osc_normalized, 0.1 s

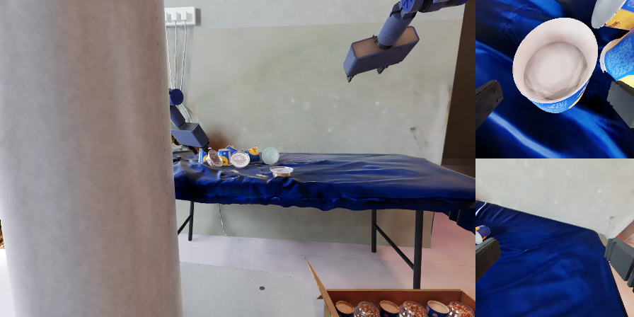R 437 -428 323, 93 1 -37, 11 -96 26, 82. L 605 138 42, 55 -31 -78, -50 -87 0, 78. Camera -411 -202 217, 97 18 -18, 18 -98 0

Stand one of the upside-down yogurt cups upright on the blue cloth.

[0.000, 0.000, 0.000, 0.000, 0.000, 0.000, -1.00, 0.007, -0.005, -0.011, 0.000, 0.000, 0.000, -0.91]
